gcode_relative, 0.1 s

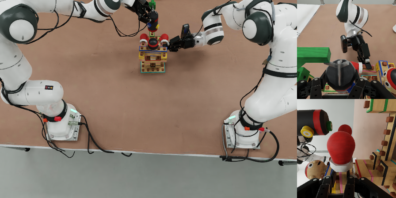R 401 -61 160, -28 96 -3, 3 -2 -100, 27. L 497 17 296, 6 -71 -70, -100 -7 -2, 61. Camera -307 -3 1138, 36 2 -93, 5 -100 -1

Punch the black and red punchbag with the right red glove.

T1 G91 G1 X3.9 Y4.7 Z0.0 A-0.1 B-0.2 C4.1 S0.3
T2 G91 G1 X0.0 Y0.0 Z0.0 A0.0 B0.0 C0.0 S20.0
